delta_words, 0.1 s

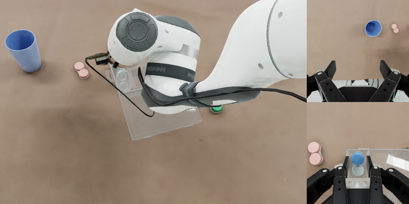R -66 653 558, -17 82 54, 95 0 31, 36. L -401 355 532, 0 100 -4, 100 0 -6, 87. Camera 711, 4 84 54, 100 -5 0

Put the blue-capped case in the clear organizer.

R left 2 up 12 near 1 ccw 1 open 13 L open 1
